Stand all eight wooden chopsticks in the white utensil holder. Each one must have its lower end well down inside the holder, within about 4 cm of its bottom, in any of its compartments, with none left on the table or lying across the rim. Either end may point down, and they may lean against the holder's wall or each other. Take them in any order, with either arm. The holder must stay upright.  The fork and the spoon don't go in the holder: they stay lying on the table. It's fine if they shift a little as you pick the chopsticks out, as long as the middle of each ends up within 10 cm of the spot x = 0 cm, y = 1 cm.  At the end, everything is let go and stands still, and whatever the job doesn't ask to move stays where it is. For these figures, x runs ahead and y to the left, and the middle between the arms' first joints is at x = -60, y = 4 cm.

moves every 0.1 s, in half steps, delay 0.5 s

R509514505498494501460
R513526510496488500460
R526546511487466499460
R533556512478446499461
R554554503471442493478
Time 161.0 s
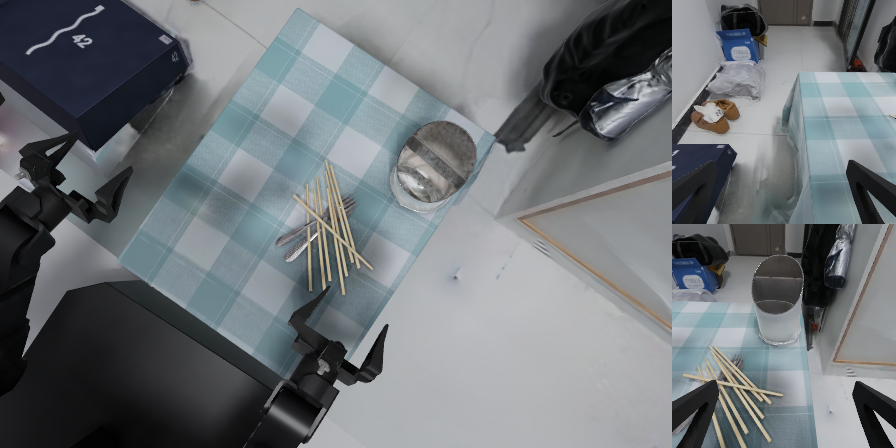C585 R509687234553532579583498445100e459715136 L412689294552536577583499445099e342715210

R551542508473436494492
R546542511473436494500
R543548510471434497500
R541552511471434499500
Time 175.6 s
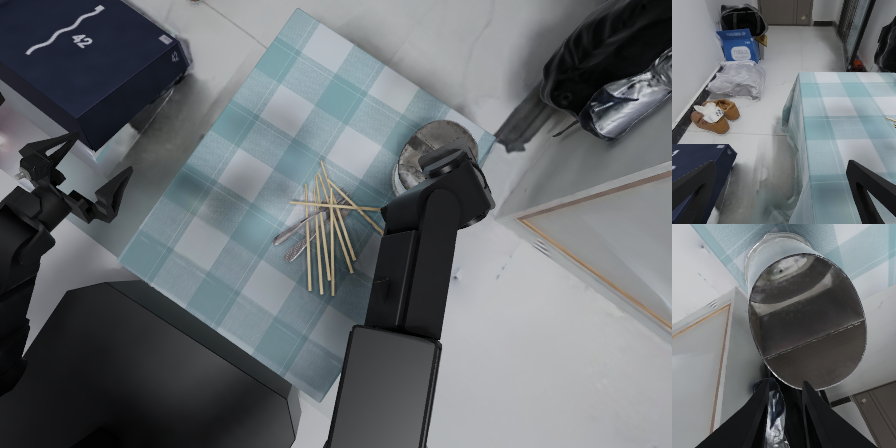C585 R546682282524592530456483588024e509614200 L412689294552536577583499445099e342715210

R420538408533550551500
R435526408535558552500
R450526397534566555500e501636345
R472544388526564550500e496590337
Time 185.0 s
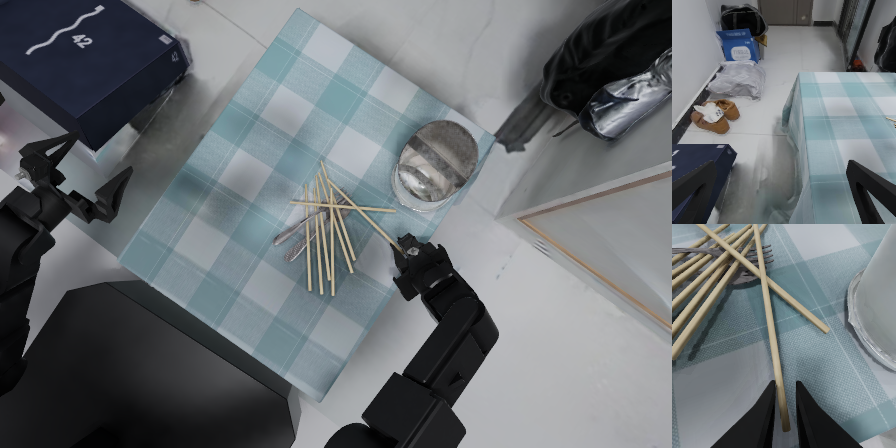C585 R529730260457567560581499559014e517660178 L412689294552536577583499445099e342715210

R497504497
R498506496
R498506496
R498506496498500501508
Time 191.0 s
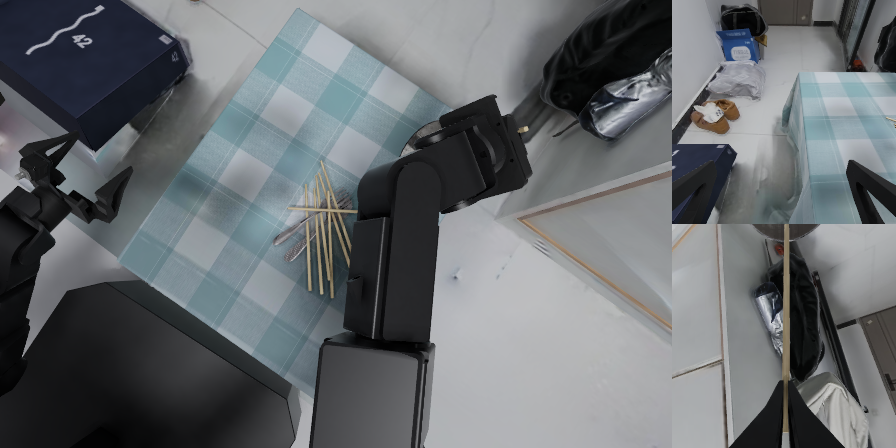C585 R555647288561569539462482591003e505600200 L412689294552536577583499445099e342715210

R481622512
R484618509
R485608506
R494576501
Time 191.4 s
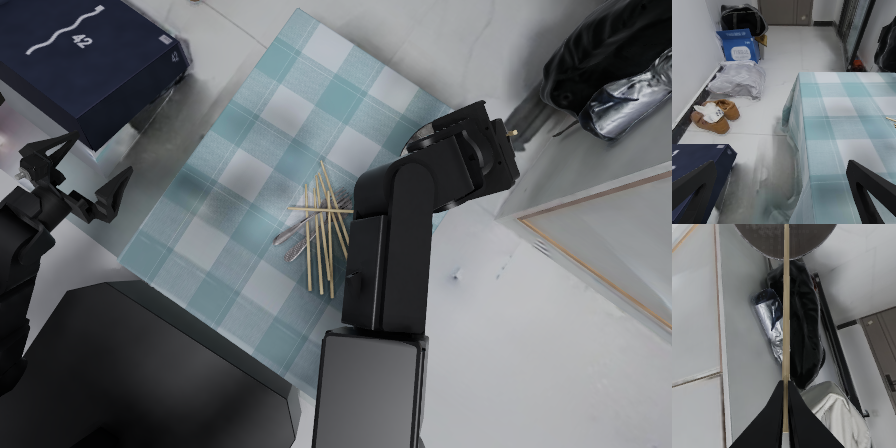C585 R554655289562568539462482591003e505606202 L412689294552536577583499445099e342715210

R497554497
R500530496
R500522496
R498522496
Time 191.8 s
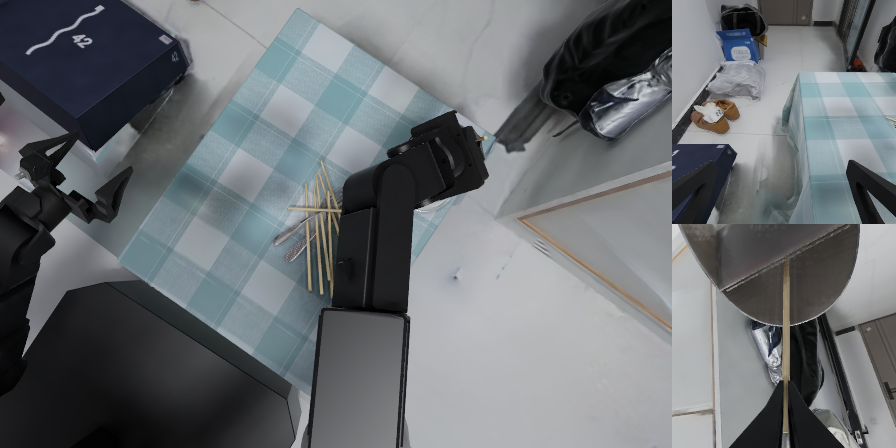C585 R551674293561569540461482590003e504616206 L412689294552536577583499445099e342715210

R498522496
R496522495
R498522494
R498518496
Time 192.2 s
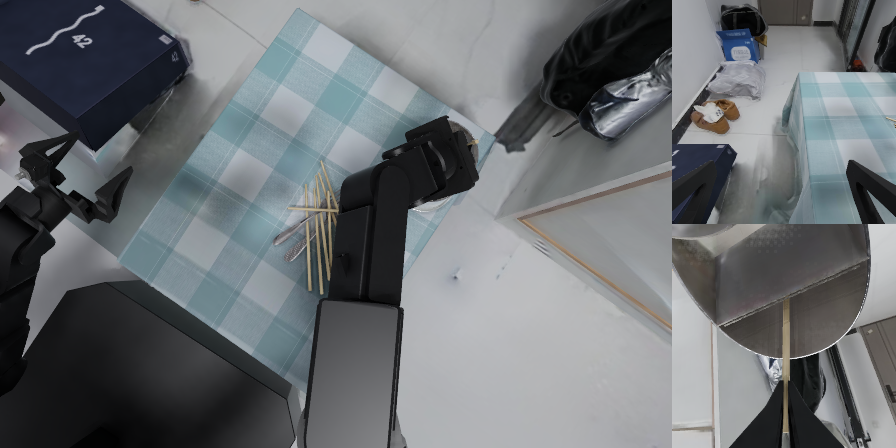C585 R551680293561569539462482591003e503621207 L412689294552536577583499445099e342715210

R499510498
hold
hold
hold
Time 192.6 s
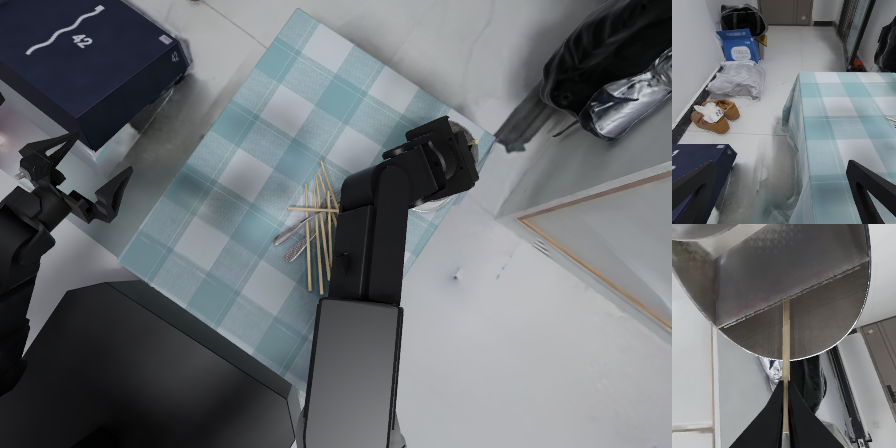C585 R551681293561569539462482591003e503621208 L412689294552536577583499445099e342715210

hold
R500502500502500499518 L500500500500500500460
R500502500502500499518 L500500500500500500460
R499502498500500500514 L500500500500500500460
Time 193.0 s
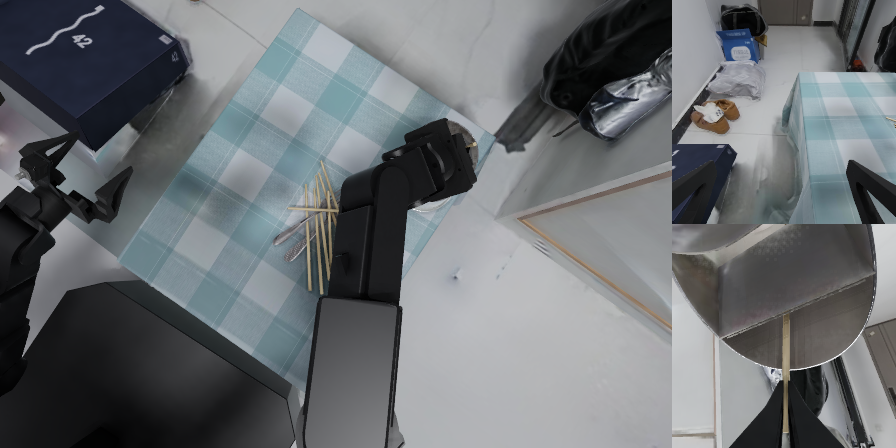C585 R550682293560570538463482591003e503622208 L412689294552536577583499445099e342715210

L500500500500500500461
L500500500500500500477
L500500500500500500491
hold
hold
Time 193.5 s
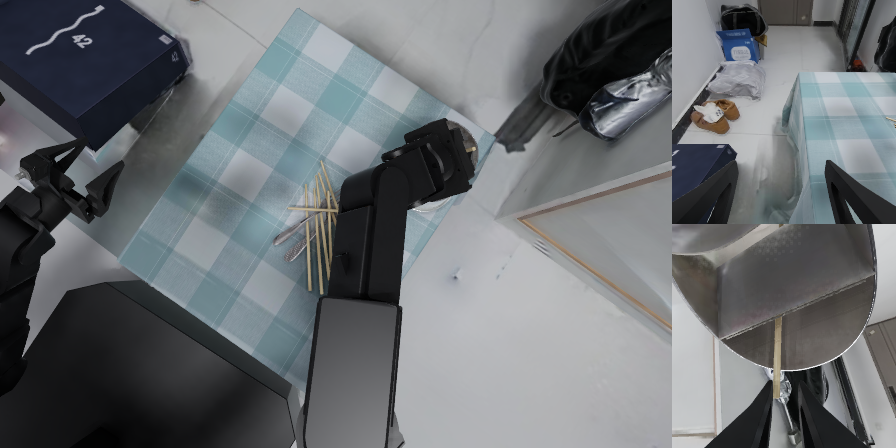C585 R550683293561569538463482591019e503622208 L412689294552536577583499445058e342715210

hold
R492494491508504503500
R484490483515510504500
R468488460531520517500
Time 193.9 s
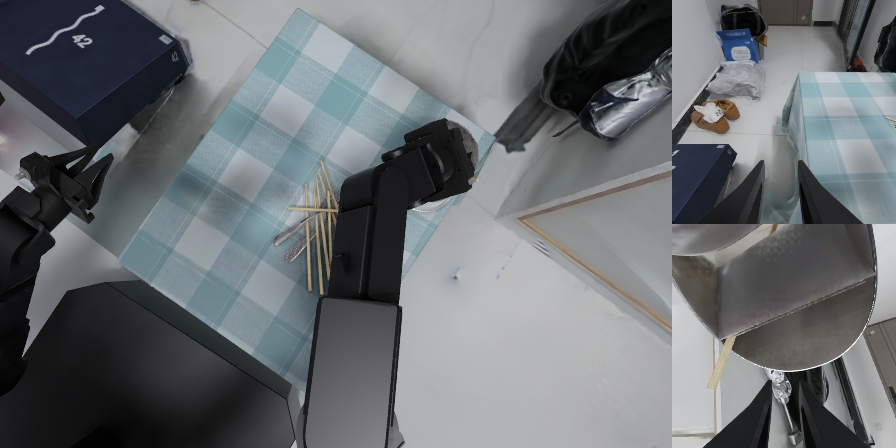C585 R550683293561570538463482591020e503622207 L412689294552536577583499445025e342715210

R457488440543530525500
R446488434555532531500
R438484437562534534500
R435486439566532537500
R444482435566534537500
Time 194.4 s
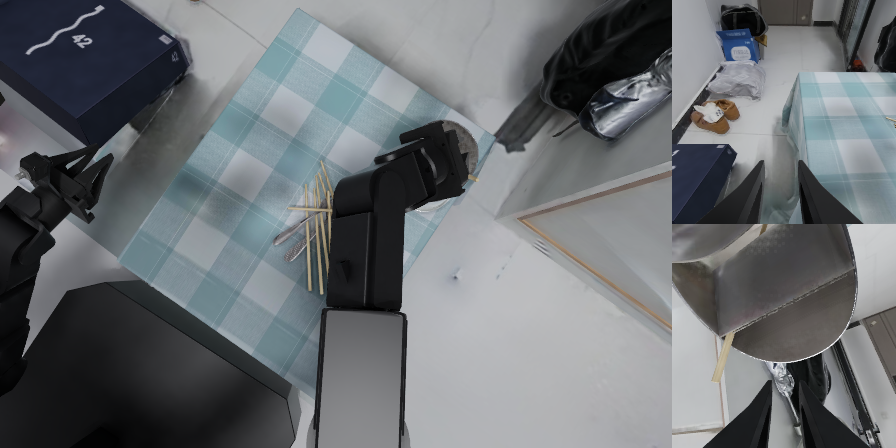C585 R548680291563567540470473591020e507625203 L412689294552536577583499445025e342715210

R454480433564536538500 L514506496
R455480435564534538500 L530512494500502500500
R453484435562532539500 L573532482496520506500
R448490435560528539500 L605548475492534512500
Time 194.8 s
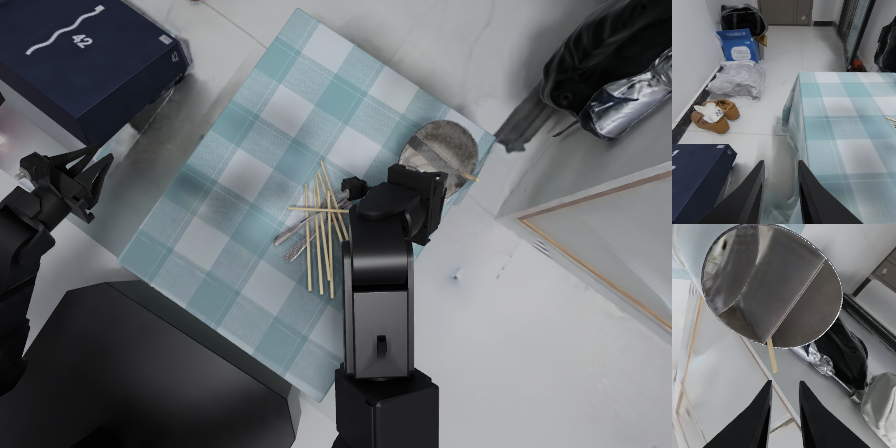C585 R539678278562563548503437578020e518648183 L412689294552536577583499445025e342715210

R444492439562526543500 L617552474488552518500
R438494442563526545500 L615552475488564523500
R440498436562526548500 L597550489492566527500
R441500434560524548500 L592552491490564528500
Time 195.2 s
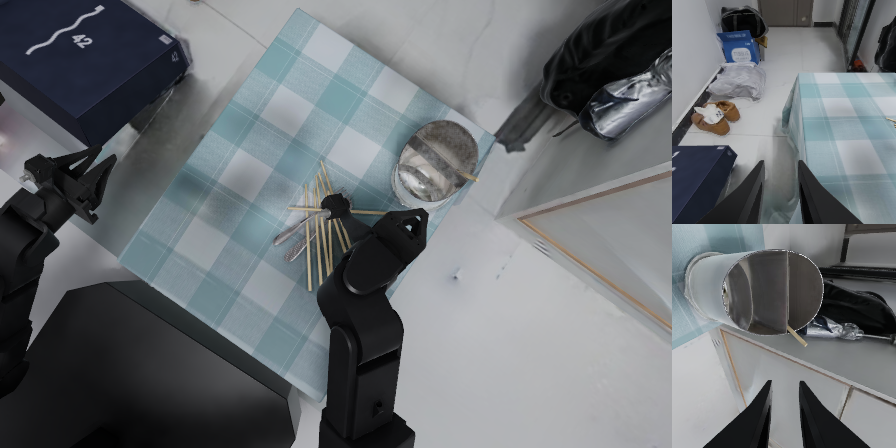C585 R531676264560555557541417537020e512676166 L415690293553536577582501443025e343715211

R444508430561522550500 L596556490491564530500
R444516430561522550500 L602560485488566529500
R454538439553518549500 L602564489491552525500
R459552450549516549500 L599566493492538523500
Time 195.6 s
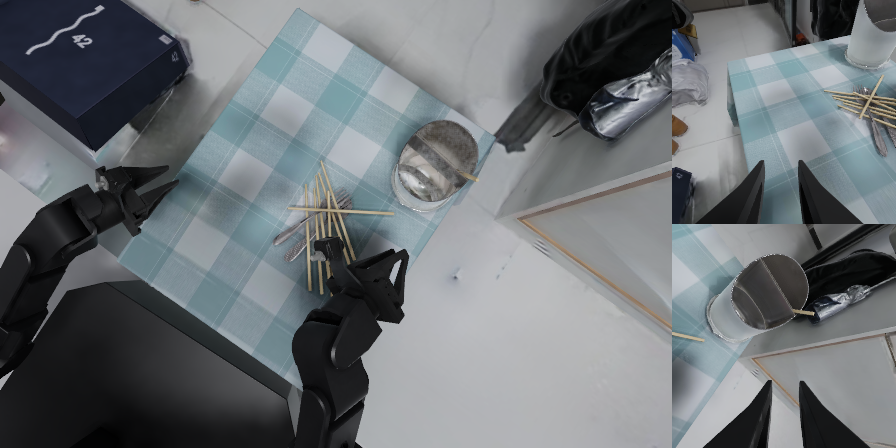C585 R522676250558546567571432485020e494698153 L441699285576549543547503412025e348711226

R483550470530514535500 L577556487491520515500
R492540491518508523500 L558540482492508508500
R502514504510502509500 L523522492
R502512504 L508514499
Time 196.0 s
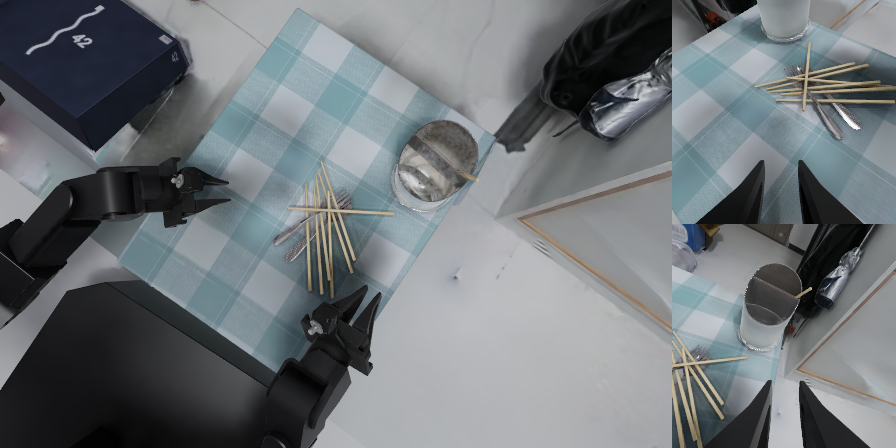C585 R513678238555536575583468455020e473711144 L459706281578562508507504400025e355703245

R499512503 L504500500
R499510503 L504498500
R499510503 L504500498
R499508503 L504500500
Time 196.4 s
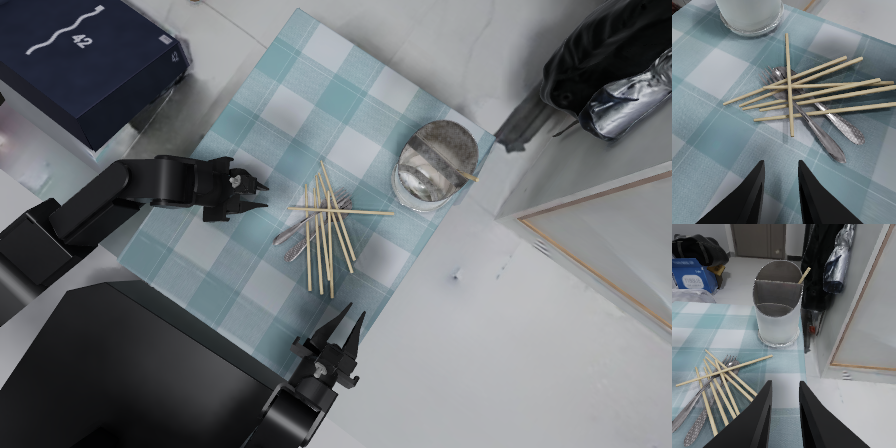C585 R509685233553531579583496445020e455716138 L472714279574567496494500400025e366697253

R498506501 L504500500
L504500498
L503500497
hold
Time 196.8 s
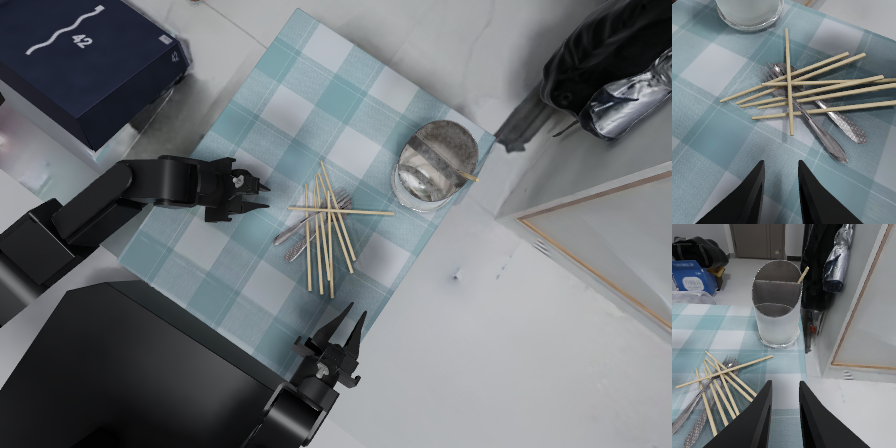C585 R510686233553531579583497445020e455716138 L472715279573568495494500400025e367697253

hold
hold
hold
L511500495501500502500
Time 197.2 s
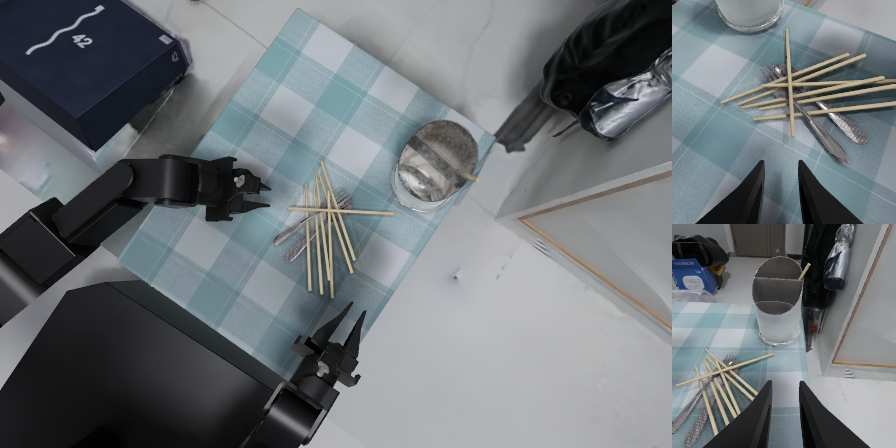C585 R509686233553531579583497445020e454716138 L472715279573568495494500400025e367697253

L523498492
L539500485501500517500
L548502486503498532500
L547500487503500532500
L535504490500500530500
L517520499499496529500
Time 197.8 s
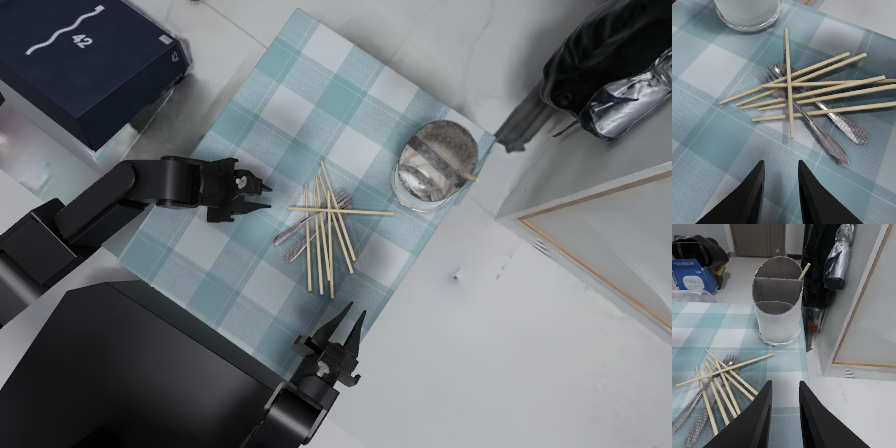C585 R509687233553531579583497445020e454716138 L474715278573569495494500400025e369696253

L513528501500496526500
L512528497500498515500e522476515
L513524499e509480516
L500516504
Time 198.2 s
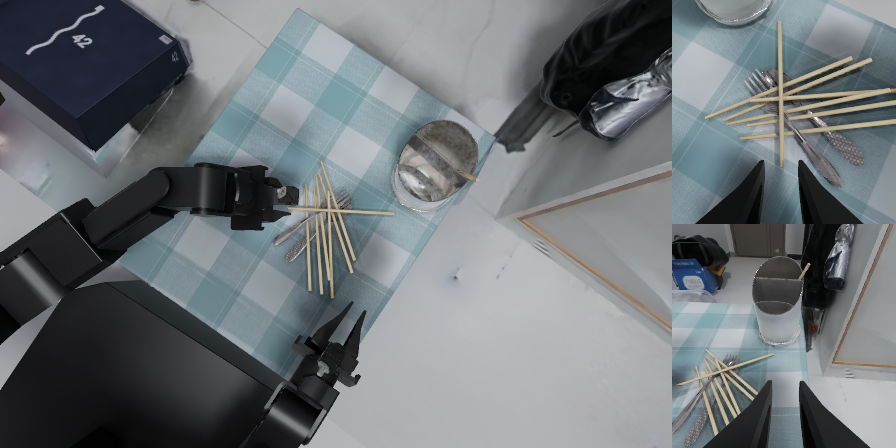C585 R509687233553531579583497445020e454716138 L482715275558581497494501400025e381692254

L490510513
L489504511
L491502510
L491502510
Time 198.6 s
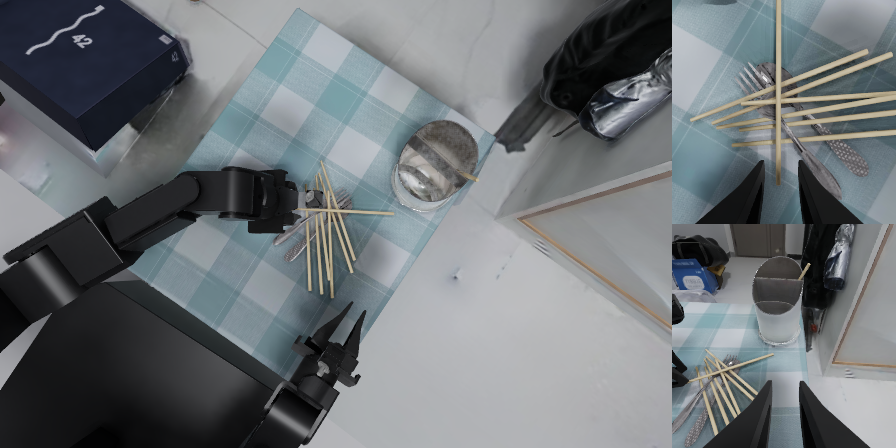C585 R509687233553531579583497445020e454716138 L486720274547588498495500400025e388688255

L489502511
L491502510
L496500506
hold
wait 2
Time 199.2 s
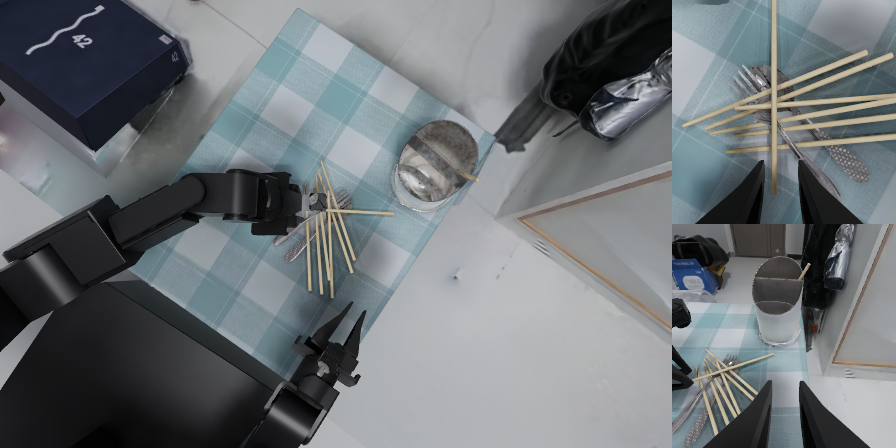C585 R509687233553531579583497445020e454716138 L486721274546589498495500400025e388687256

L504510500
L509520501
L506526499
L506526498
L508514494
L508506492
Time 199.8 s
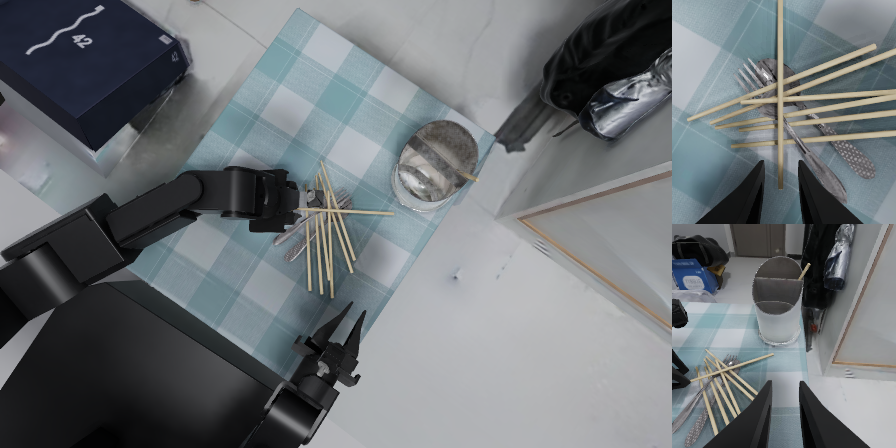C585 R509687233553531579583497445020e454716138 L485721275546589498496500400025e388687256

L509500492500502500475e505490507
L508498492500502500475e503490507
L503500497501502502487
hold
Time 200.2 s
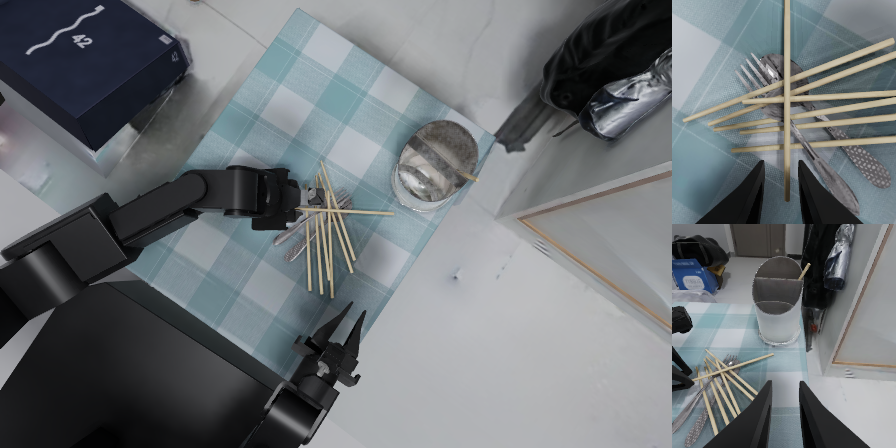C585 R509687233553531579583497445020e454716138 L485725276546589499497500400025e388686257

hold
hold
L499482498
L498464496
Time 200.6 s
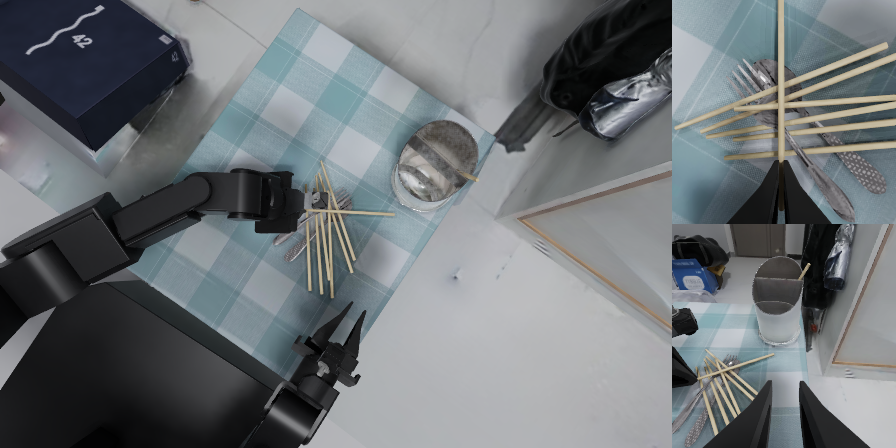C585 R509687233553531579583497445020e454716138 L487725275546589498495500400003e389685257

L498422494516522491498
L501384493529544481498
L507368506545558479498
L517374510553564477498
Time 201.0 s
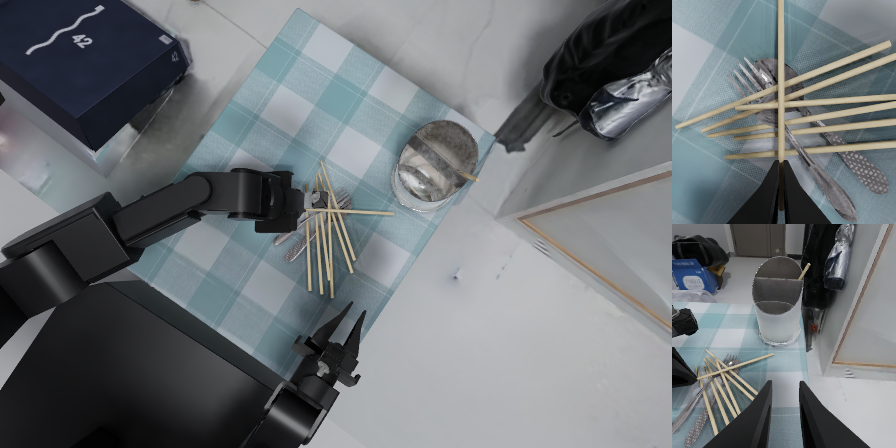C585 R509687233553531579583497445020e454716138 L486726275545589498496500400003e389685258

L525394507559564481498
L523408508558562484498
L527416506560562487498
L529418512563560489498
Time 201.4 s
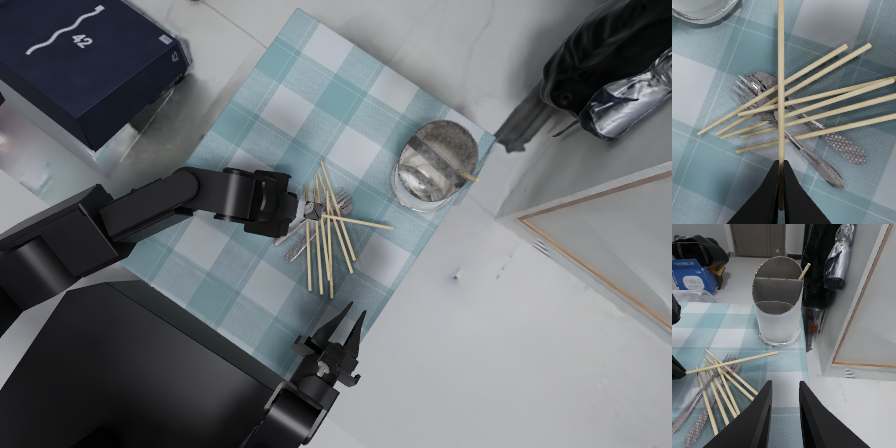C585 R509687233553531579583497445020e454716138 L486710274550587499471516406003e387680263

L533420506563558490498
L533424506566556491498
L536430504567556495498
L535434507570554496498
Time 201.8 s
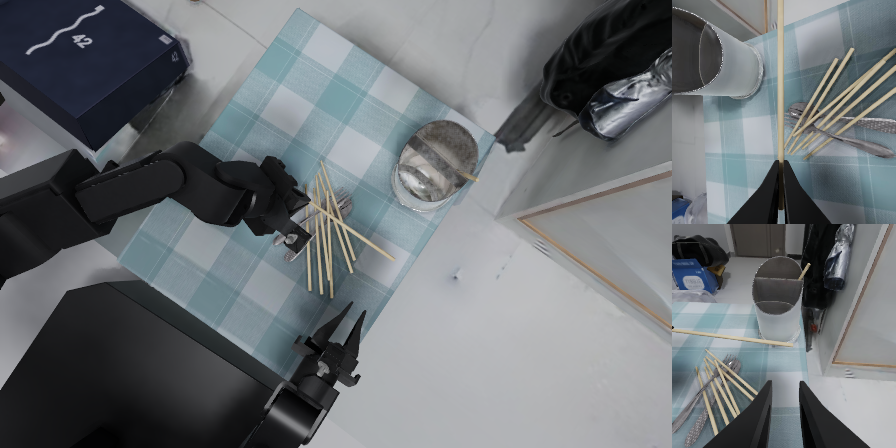C585 R509687233553531579583497445020e454716138 L491693276561579507442551436003e387665272

L539436510571550498498
L540444511572548500498
L548446515572544502498
L555448516573540504498
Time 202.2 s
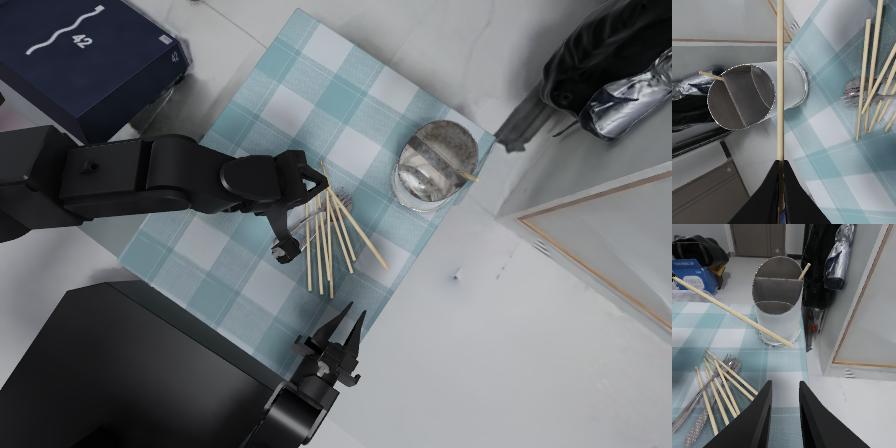C585 R509687233553531579583497445020e454716138 L499678280571569514432573492003e391644278

L566450522571536504498
L568452532567530504498
L554470536547516504498
L538484534529506503498
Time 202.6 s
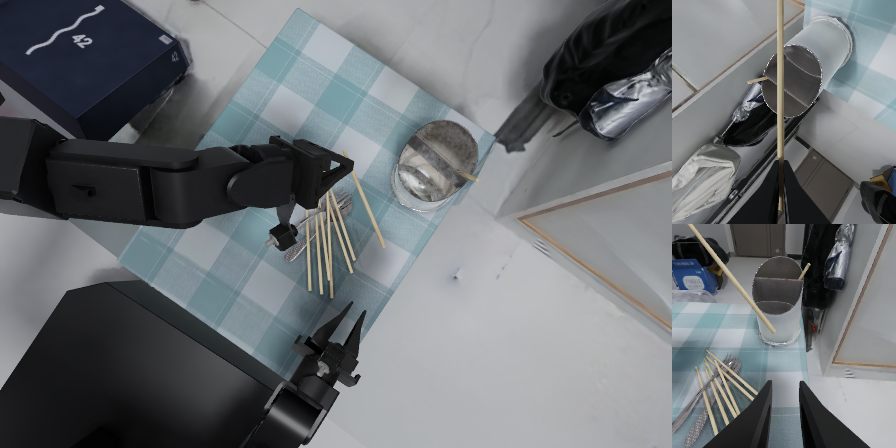C585 R509687233553531579583497445020e454716138 L508664283580556520443563553003e395624278

L518498521514504503498
L506504508
hold
L502500495
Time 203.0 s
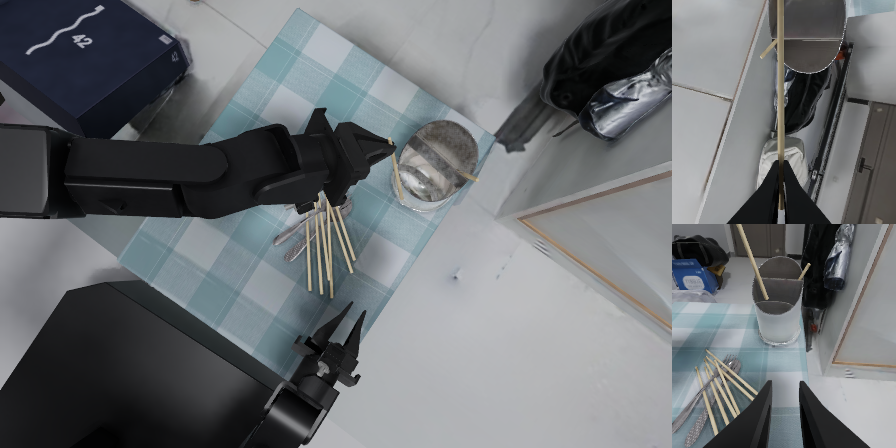C585 R509687233553531579583497445020e454716138 L521652287586546524461527588003e405611272

L502502495
L502502495
L502502495
L502500495
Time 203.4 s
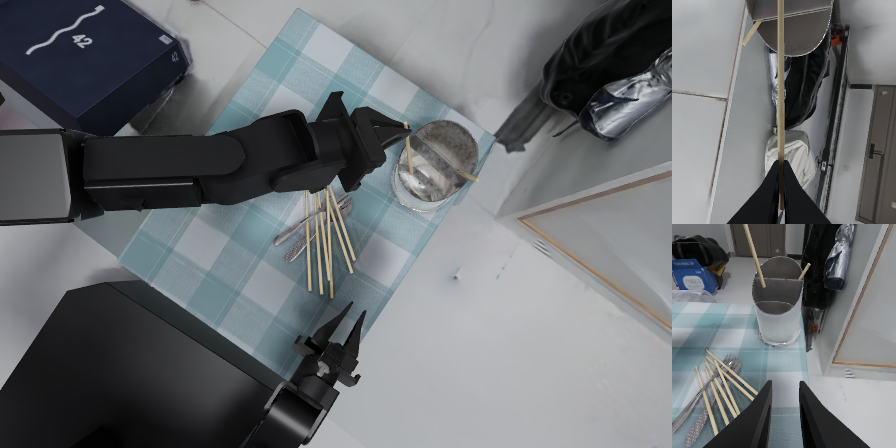C585 R509687233553531579583497445020e454716138 L524651291586544526463519591003e409609268

hold
hold
hold
hold
L500508500
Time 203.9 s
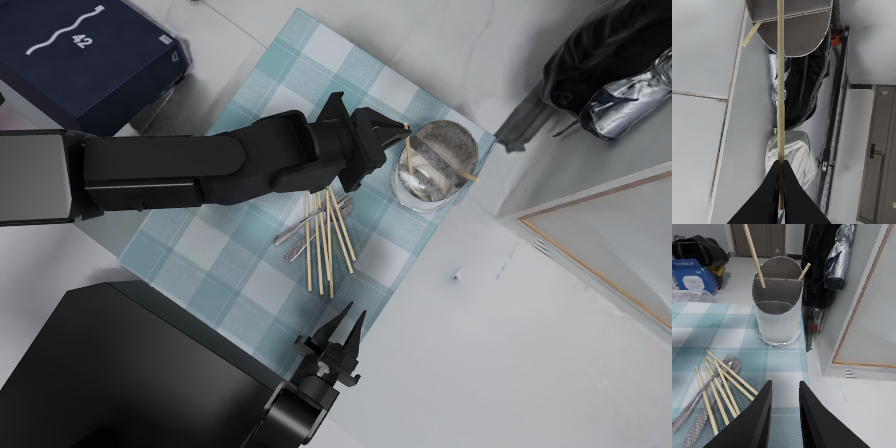C585 R509687233553531579583497445020e454716138 L524651290586544526463518591003e409609268

L502516499
L502530499501498497498
L503542501
L501552497
L500544500
L501522502
L500510504
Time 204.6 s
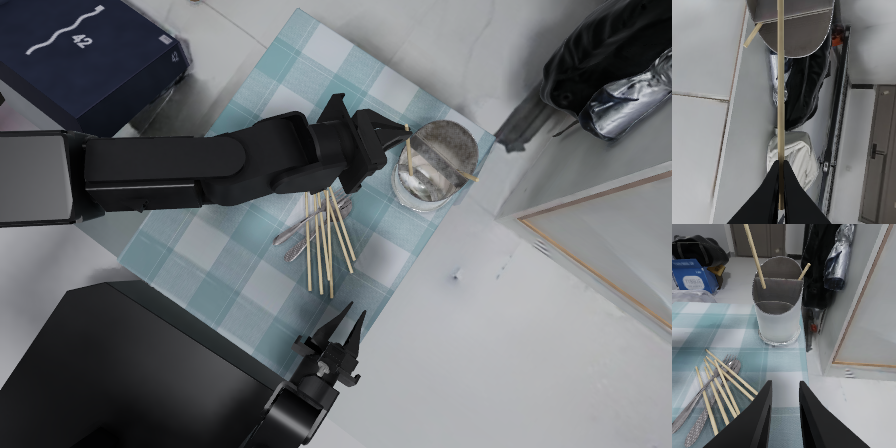C585 R509687233553531579583497445020e454716138 L525651290587543526464517592003e410610268

L500510504
L498510501
L498510501
L498510501
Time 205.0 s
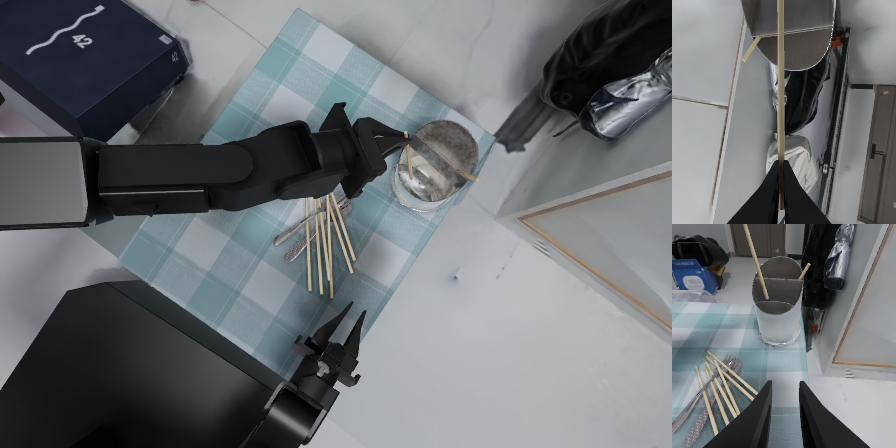C585 R509687233553531579583497445020e454716138 L525658289586544526463518591003e411613268

L498508501
hold
hold
hold
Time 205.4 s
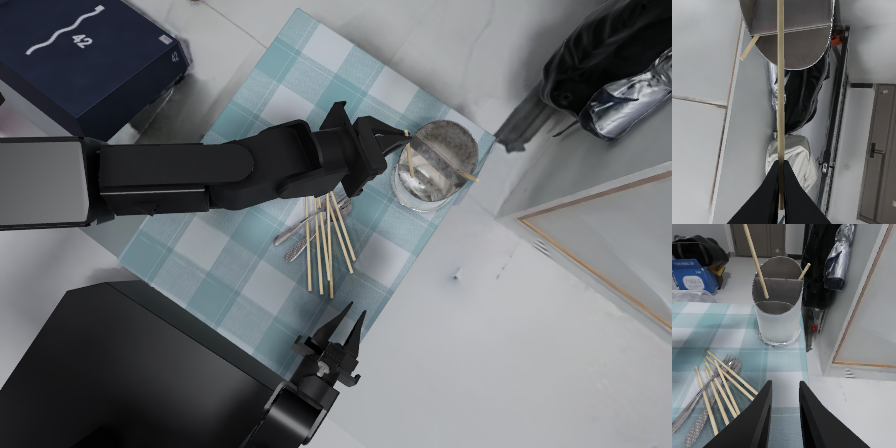C585 R509687233553531579583497445020e454716138 L525658290586543526463517591003e411613268

L503510501
L507520501
L514554496
L519582490
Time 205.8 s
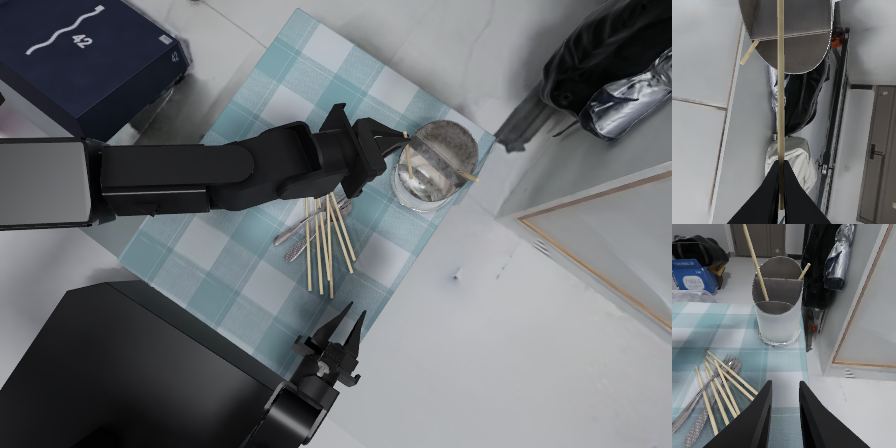C585 R509687233553531579583497445020e454716138 L525659290586544526463518591003e411614268

L521598487
L519596490
L513564499
L509538505
L503512507
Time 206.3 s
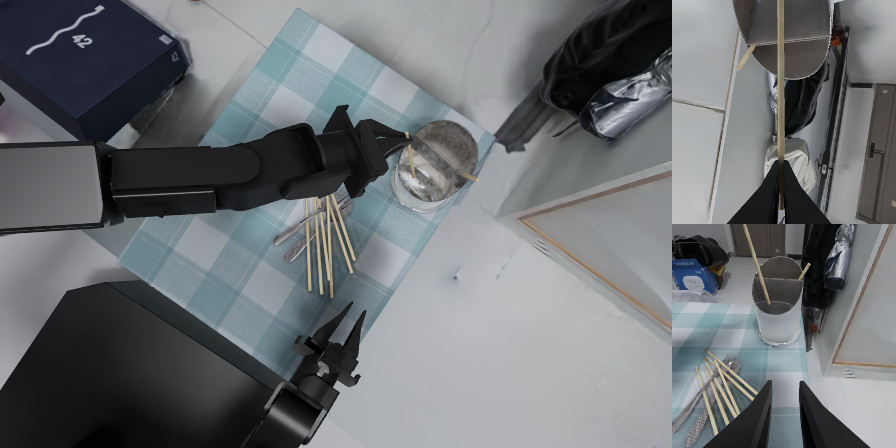C585 R509687233553531579583497445020e454716138 L527664290586543527463518591003e413618266

L503498507e500510500
L503496501e497508503
L501498497495498498498
hold
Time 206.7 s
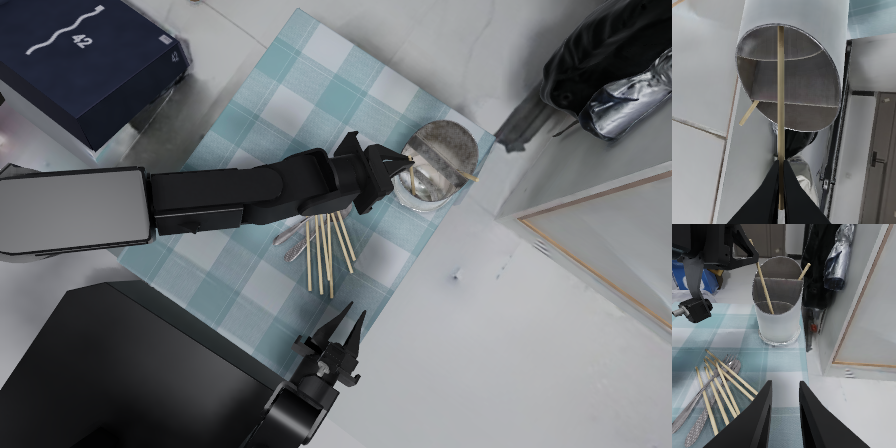C585 R509687233553531579583497445020e454716138 L530681287586544525464518591003e419628262

hold
hold
hold
hold
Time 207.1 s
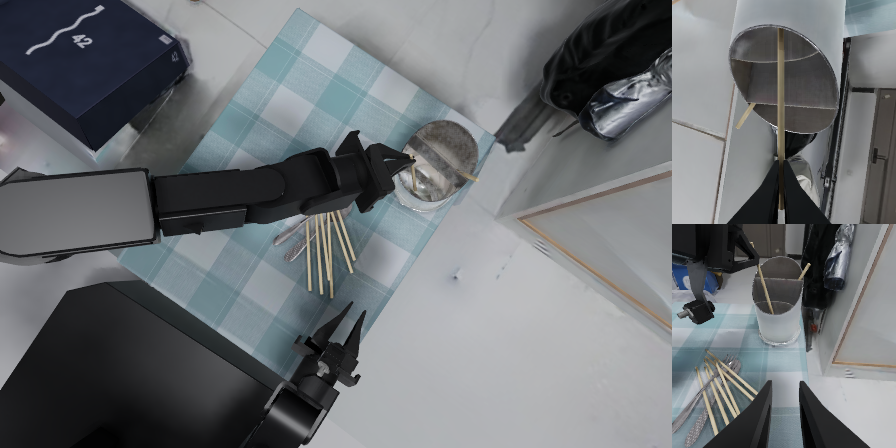C585 R509687233553531579583498445020e454716138 L530682288586543527463516592003e419630262

hold
hold
R500500500500500500492 L501500502500500500518
R500500500500500500492 L501500502500500500518
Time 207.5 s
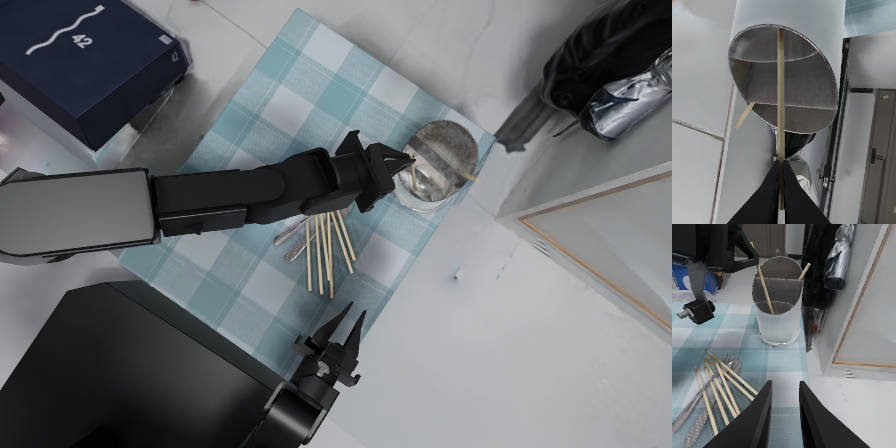C585 R509687233553531579583498445020e454716138 L530681288586543527463517591003e419630262

L500500500500500500514
hold
hold
hold
hold
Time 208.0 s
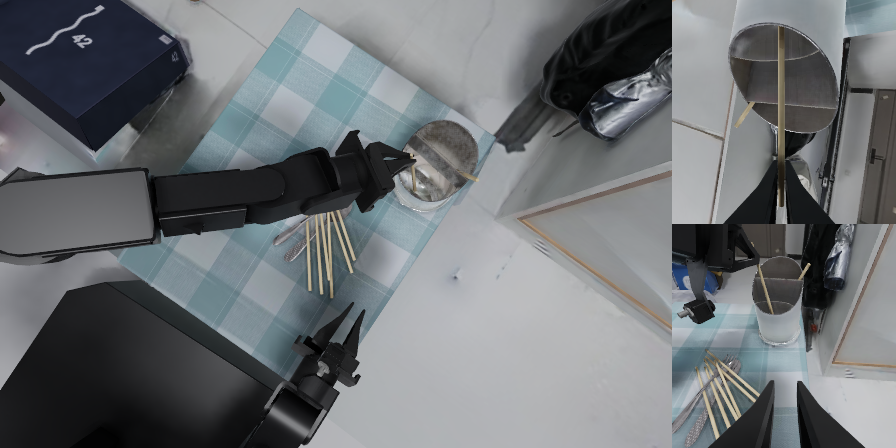C585 R509687233553531579583498445014e454716138 L530681288586543527463517591012e419630262

L483494496492494497500
L465488495482488494500
L425480486463478485500
L398470485449464478500
L382472474441462473500
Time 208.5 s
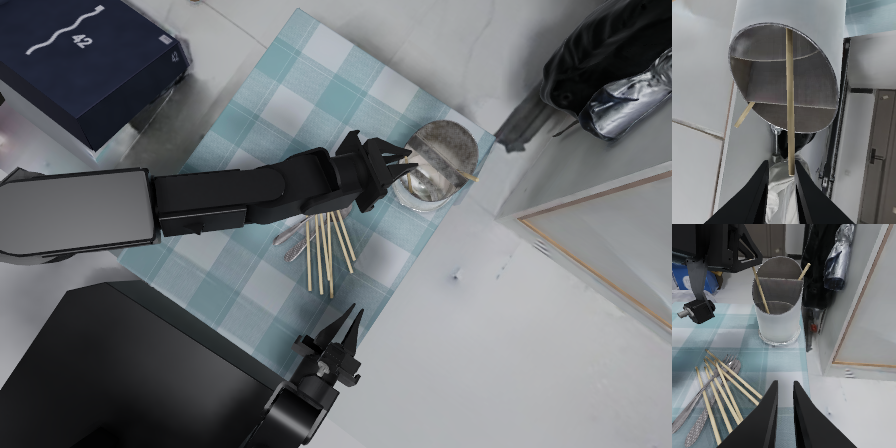C585 R509687233553531579583498445011e454716138 L530681288586543527463517591019e418630262

L384486463435462471500
L389492458436462467500
L391486473439458463500
L391484484440456461500
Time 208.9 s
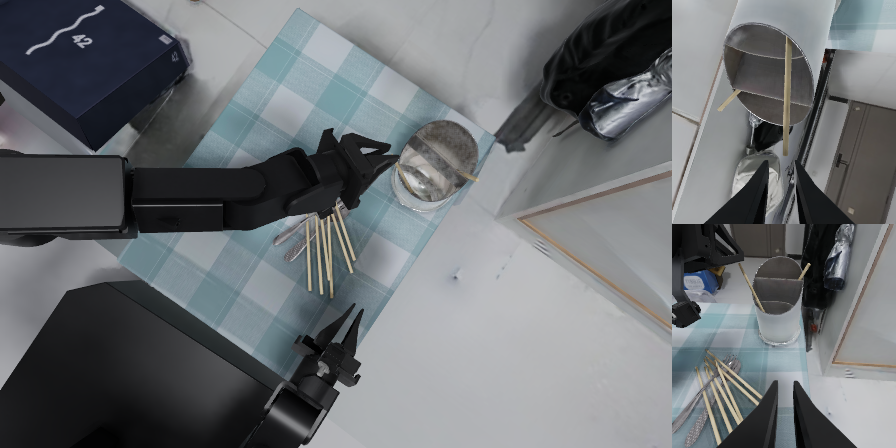C585 R509687233553531579583498445011e454716138 L520679291583543535448536578019e409632269

L392486492443454459500
Re511498495 L393490494444454456500
Re511498495 L392492496444452454500
R497500503 L390496501445452454500e425628421
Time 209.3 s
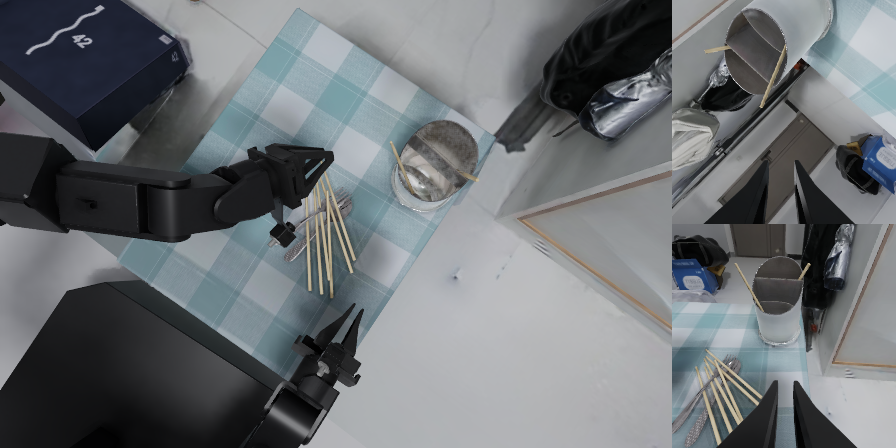C585 R509687233553531579583498445011e454716138 L496677289578544544441574532019e385647279

L390496503449452452500e434616411
R497514497496496502500 L389498500449450448500
R491528493494494502500 L394500495452452449500
R484558483482478503500 L395502493452454444500
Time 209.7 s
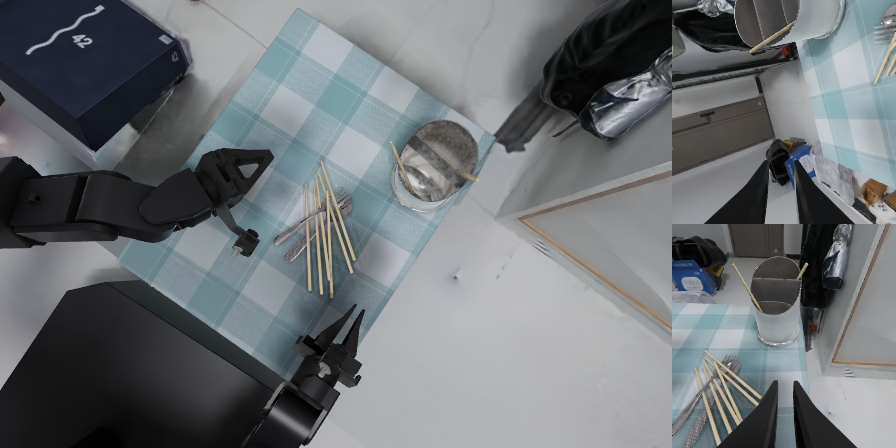C585 R510687233554531578583499444011e454716138 L475676288573543552463590477019e367673273

R474580481469460509500 L394504495454454443500
R489584470459454506500 L386516498454454443500
R491576473458448509500 L383520502458454442500
R493578475460452508500 L387536505460456443500
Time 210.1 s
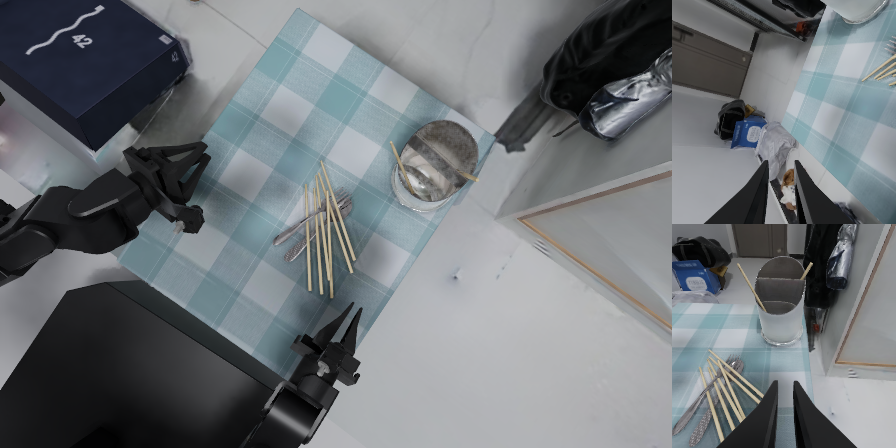C585 R509687233552532579584499446011e456716137 L452677291566541563510578439019e353695256

R493578479464456507500 L395548508464458446500
R493558490478472505500 L434550509473470462500
R501542493489490500500 L470544506483480477500
R499522498 L497522503493492488500
